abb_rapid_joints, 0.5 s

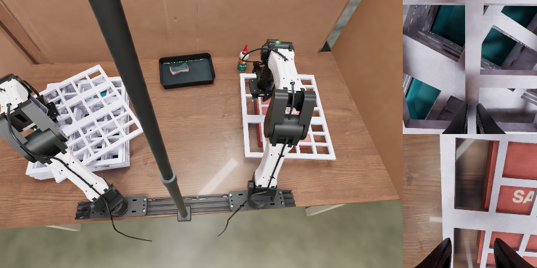R joints -8 109 97 -79 -3 -8, 360 -294 155, 3 1 -100, 0 -100 -1, 38. L joints 40 114 96 -70 1 7, 302 498 122, 6 1 -100, 54 -84 2, 8. Camera -162 -45 873, 47 -2 -88, -5 -100 -1
T_ROB_R: MoveAbsJ [-8.0,108.8,97.3,-79.2,-2.7,-7.8], vmax, fine, tool0;
T_ROB_R: g_MoveTo 38.4;
T_ROB_L: MoveAbsJ [39.8,114.0,96.4,-70.1,0.7,6.6], vmax, fine, tool0;
T_ROB_L: g_MoveTo 8.5;

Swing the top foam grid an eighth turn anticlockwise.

T_ROB_R: MoveAbsJ [1.6,110.1,104.2,-82.7,-2.1,2.0], vmax, fine, tool0;
T_ROB_R: g_MoveTo 38.6;
T_ROB_L: MoveAbsJ [39.6,108.7,88.1,-66.6,-1.5,-9.7], vmax, fine, tool0;
T_ROB_L: g_MoveTo 0.0;
